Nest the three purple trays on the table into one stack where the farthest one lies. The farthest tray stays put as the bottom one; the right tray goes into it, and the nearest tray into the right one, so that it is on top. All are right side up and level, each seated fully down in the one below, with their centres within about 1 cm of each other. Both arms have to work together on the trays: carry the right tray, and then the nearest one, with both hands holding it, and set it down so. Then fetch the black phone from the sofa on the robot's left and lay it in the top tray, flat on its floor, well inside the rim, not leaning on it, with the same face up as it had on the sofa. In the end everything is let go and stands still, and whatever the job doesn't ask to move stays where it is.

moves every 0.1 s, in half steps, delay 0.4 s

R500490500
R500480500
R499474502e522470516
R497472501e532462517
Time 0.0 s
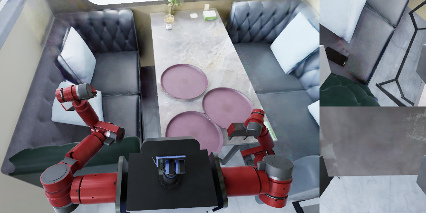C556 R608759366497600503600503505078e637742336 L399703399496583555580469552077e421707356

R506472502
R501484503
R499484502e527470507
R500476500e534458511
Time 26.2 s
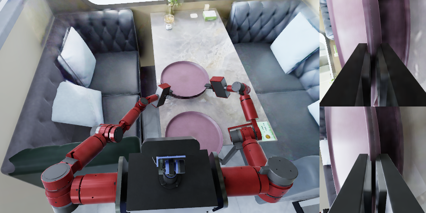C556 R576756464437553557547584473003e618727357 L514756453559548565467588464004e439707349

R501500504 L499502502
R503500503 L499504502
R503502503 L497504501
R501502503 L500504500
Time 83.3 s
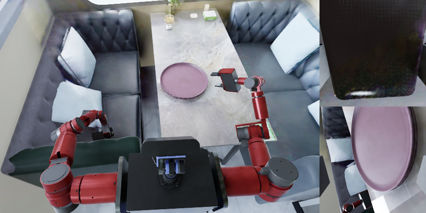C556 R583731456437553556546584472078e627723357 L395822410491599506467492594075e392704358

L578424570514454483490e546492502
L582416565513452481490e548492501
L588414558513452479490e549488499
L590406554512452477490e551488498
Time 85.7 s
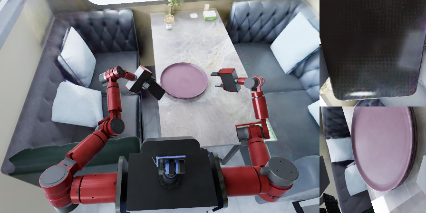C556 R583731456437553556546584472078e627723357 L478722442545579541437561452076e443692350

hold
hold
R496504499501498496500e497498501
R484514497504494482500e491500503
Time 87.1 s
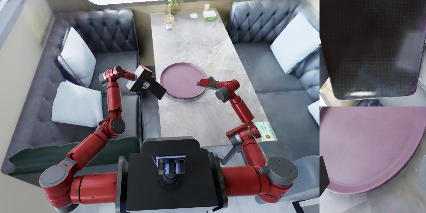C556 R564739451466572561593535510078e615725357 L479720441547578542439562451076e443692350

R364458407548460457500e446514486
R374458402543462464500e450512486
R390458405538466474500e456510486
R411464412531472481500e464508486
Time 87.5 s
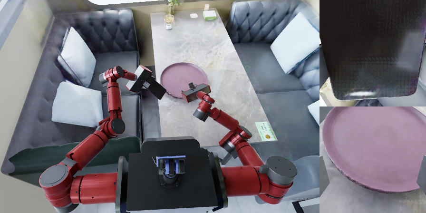C556 R538733438477560577588479542078e603728356 L479720441547578542439562451076e443692350

R436476431523480488500e474504489
R463486459513488494500e485502495
R486496485505496497500e492500498
R497500497
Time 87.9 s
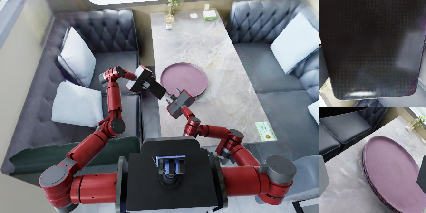C556 R513723418469540586566444550078e593730353 L479720441547578542439562451076e443692350

hold
hold
hold
R496502505
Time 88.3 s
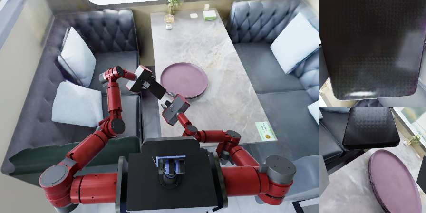C556 R506721411464534587560437549078e590731352 L479720441547578542439562451076e443692350

R492502510501498498500
R490504518501498496500
R488506523502498494500
R491502514
R491502514
R487504519501500498500
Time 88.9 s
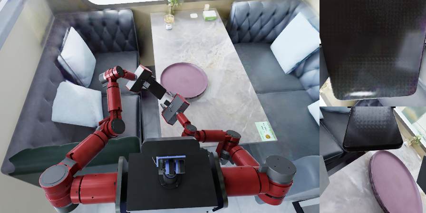C556 R505721412463534587559437550078e590730352 L479720441547578542439562451076e443692350

R491502514
R490498511
R487498513
R488498511
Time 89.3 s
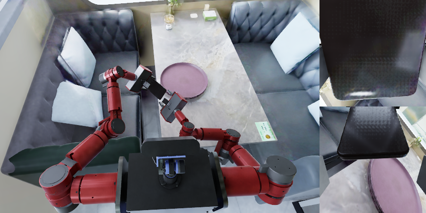C556 R502722416463534587557435550078e589729353 L479720441547578542439562451076e443692350

R488498511
R489498509
R491498510
R491498508
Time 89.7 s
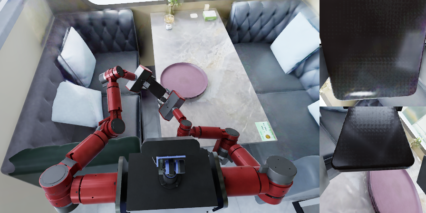C556 R500722419464534587557435550078e587727353 L479720441547578542439562451076e443692350

R491498508
R494498506
R494498506
R494498506
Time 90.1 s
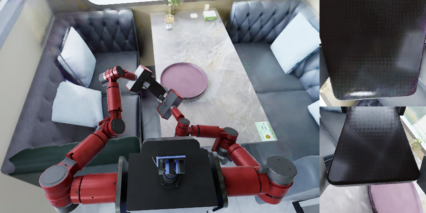C556 R498722421464534587557435550078e585726354 L479720441547578542439562451076e443692350

R494498504
R494500504
R497500503
R497498503
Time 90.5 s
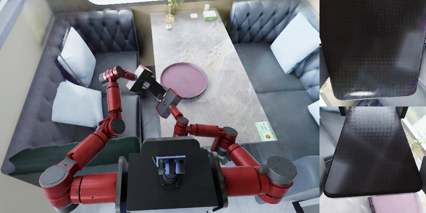C556 R496722423464534587557435550078e584725354 L479720441547578542439562451076e443692350

R497498503
R497500503
R497500503
R495498503
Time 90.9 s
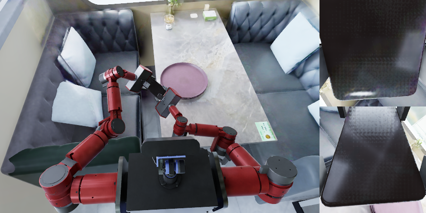C556 R495722424464534587557435550078e583724354 L479720441547578542439562451076e443692350

R495498503
R497500503
R497500503
R497498503
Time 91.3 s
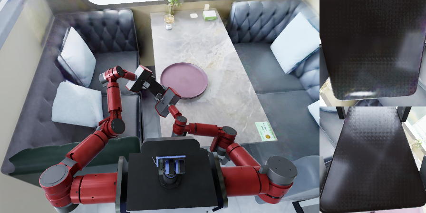C556 R495722424464534587557435550078e583724354 L479720441547578542439562451076e443692350

R497498503
R497500503e494506494
R497500503e494506494
R498502499501498498460
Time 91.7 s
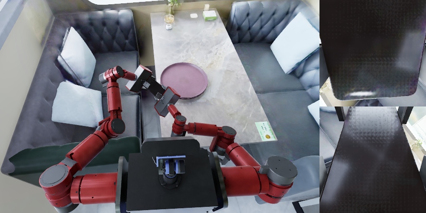C556 R494721425464534587557435550078e582723354 L479720441547578542439562451076e443692350

R500500500501498498460
R500500500501500498460
R500500500501500498460
R498500499500500500460
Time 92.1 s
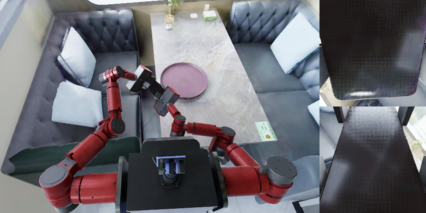C556 R493721426464534587557435550076e581724353 L479720441547578542439562451076e443692350

hold
hold
hold
hold
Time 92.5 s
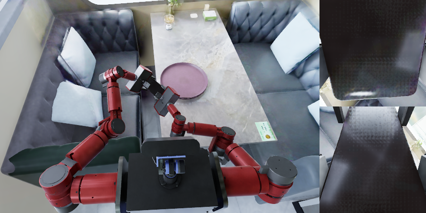C556 R493721426464534587557435550074e581724353 L479720441547578542439562451076e443692350

L500500500500500500514
hold
hold
hold
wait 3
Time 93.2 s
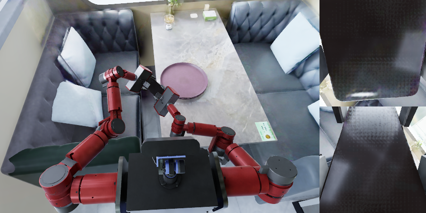C556 R493721425464534587556434550074e581724353 L479720441547578542439562451080e443692350

L495494496
L492486493
L490482491
L487478489
L487478489e485510506
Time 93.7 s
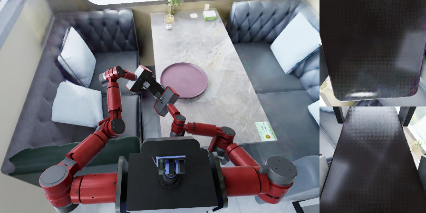C556 R493721425464534587557434550074e581724353 L479720441547578542440562450078e443692350

L487478489e482512509
L482482492
L486480491
L493486496
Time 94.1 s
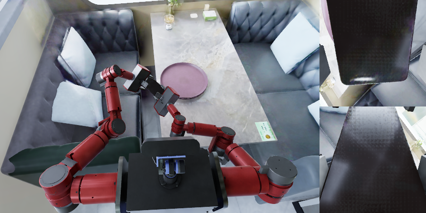C556 R493721425464534587557434550074e581724353 L477716439547578541440563451078e444692350

L498496499
hold
hold
hold
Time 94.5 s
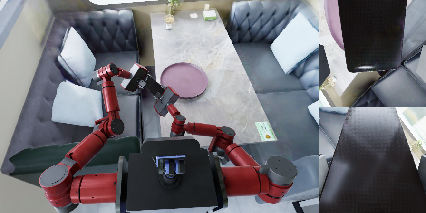C556 R493721425464534587557434550074e581724353 L474712437547578541440562451078e442693350

R507498511499502502490e502502501
R526492538494508511490e504504499
R552492572489518522490e506508500
R580500598484526530490e509512499
R601518609479530537490e509516497
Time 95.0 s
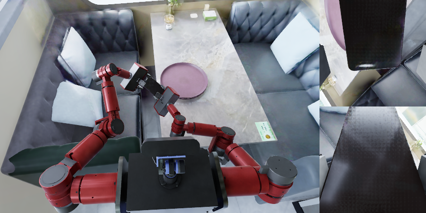C556 R494721426464534587557435550074e581724353 L474711437547578542440562451078e442693351

R617544612474534540490e510518495
R626572604471534539490e508518494
R621594586471532537490e506520494
R608606563472530533490e504520493
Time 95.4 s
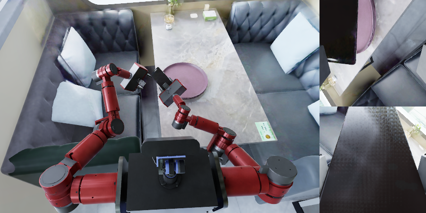C556 R507721443470536588575452545074e582726353 L474711437547578542440562451078e442693351

R589606542474524527490e504516493
R562588522479518520490e504512495
R535556509488510511490e501508496
R512520502e501504498
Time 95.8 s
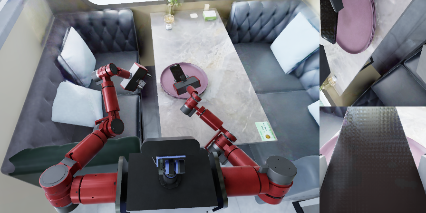C556 R533737464480547586594485530074e584730352 L474711437547578542440562451078e442693351

R503504499
hold
hold
hold
